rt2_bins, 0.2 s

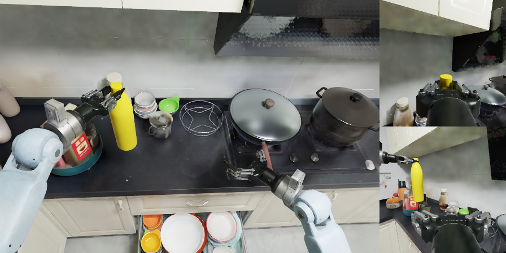R 499 -233 337, 74 66 -11, 67 -74 -1, 104. L 623 147 514, 85 -52 -10, -52 -85 0, 31. Camera 1 2 1070, 64 -10 -76, -6 -100 7

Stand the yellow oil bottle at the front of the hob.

0 135 141 137 131 124 131 0 132 104 127 129 128 123 255
